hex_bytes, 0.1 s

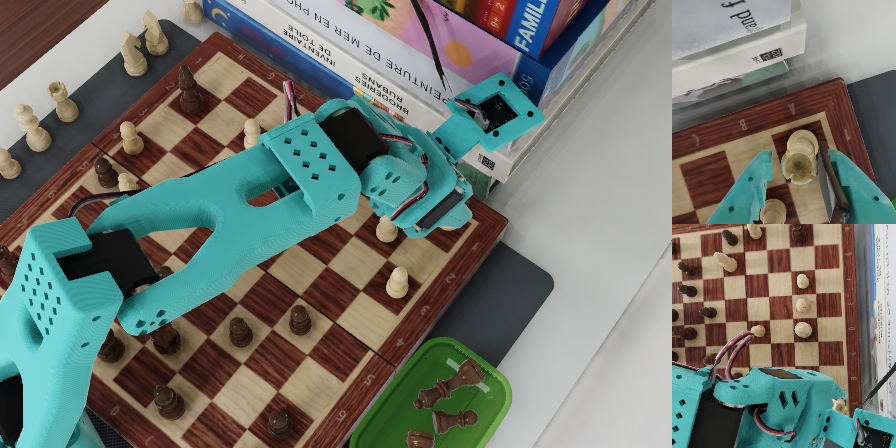R 85 495 267, 43 85 30, 56 1 -83, 14. Camera 555, 1 89 45, 100 -1 0

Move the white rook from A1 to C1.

8107DD7D68077E97F4EC2
